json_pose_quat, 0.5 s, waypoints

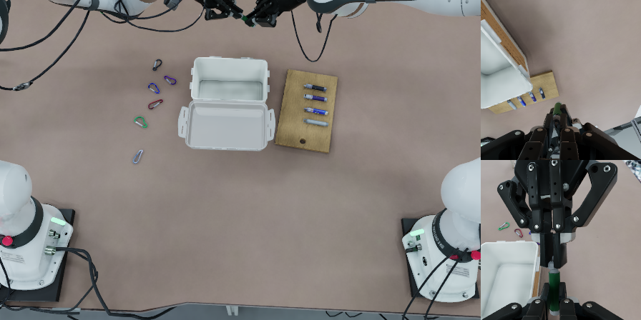R 565 -19 212, -1 71 -71, 100 1 -1, 13. L 564 18 239, 0 -71 -70, 93 -26 27, 12. Camera -271 -11 1123, 41 1 -91, 3 -100 1
{"right": {"position": [0.565, -0.019, 0.212], "rotation": [0.273, -0.652, -0.654, -0.268], "gripper": 0.013}, "left": {"position": [0.564, 0.018, 0.239], "rotation": [0.321, 0.763, 0.518, -0.215], "gripper": 0.012}}

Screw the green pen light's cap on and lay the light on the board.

{"right": {"rotation": [0.274, -0.652, -0.654, -0.268], "gripper": 0.000}, "left": {"position": [0.562, 0.021, 0.240], "rotation": [0.319, 0.765, 0.518, -0.213], "gripper": 0.000}}
